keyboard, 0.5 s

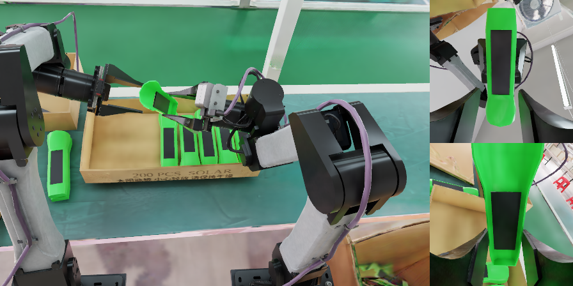R -43 524 448, -99 -7 12, 14 -54 83, 41. L -107 509 448, 95 31 4, 14 -55 82, 47. Camera 718, 8 82 57, 100 -9 0

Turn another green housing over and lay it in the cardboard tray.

R> a1 s1 x12 L> x1
